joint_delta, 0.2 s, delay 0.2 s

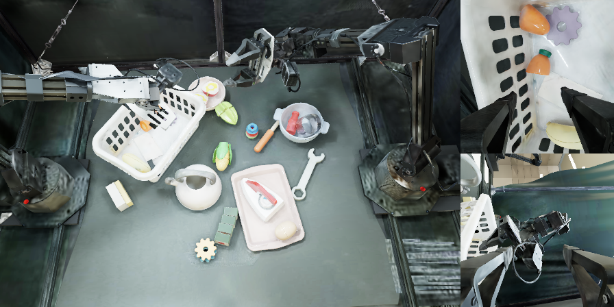R joints -52 29 8 -83 -96 -37, 204 -25 226, -63 77 15, 10 -11 99, 59. L joints 17 1 25 25 70 -46, 171 201 110, 35 19 -92, -53 -76 -36, 42. Camera -317 -25 862, 44 0 -90, -3 -100 -2

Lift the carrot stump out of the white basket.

L488546507505494701499
